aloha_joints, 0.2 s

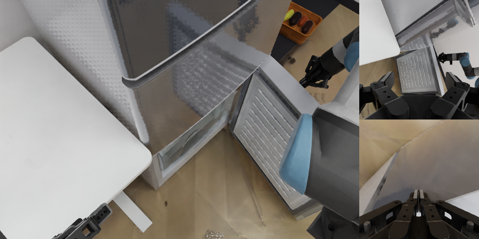R joints -258 -34 114 -156 -71 52, 306 -654 -109, 27 29 -92, -74 68 0, 2. L joints -195 -65 151 -214 -140 -18, 356 98 219, 18 -84 -51, -36 -54 76, 85. Camera 187 59 757, 33 -33 -89, -71 -71 0
[-3.404, -1.141, 2.636, -3.727, -2.442, -0.309, 1.00, -4.501, -0.600, 1.997, -2.727, -1.243, 0.916, 0.02]

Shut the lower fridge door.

[-3.404, -1.141, 2.636, -3.727, -2.442, -0.309, 1.00, -4.512, -0.599, 2.074, -2.814, -1.199, 0.998, 0.02]
